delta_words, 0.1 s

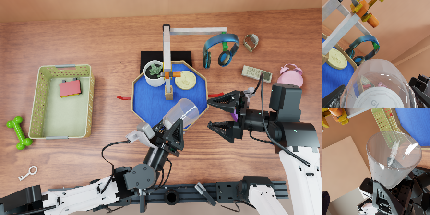R 132 617 184, -94 27 23, 14 88 -46, 93. L 25 650 172, 42 -4 91, 57 -77 -30, 61. Camera 895, -1 95 32, 100 1 0

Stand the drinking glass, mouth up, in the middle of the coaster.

R tipaway 0 open 1 L right 7 up 24 near 1 tipaway 1 tipright 5 close 41
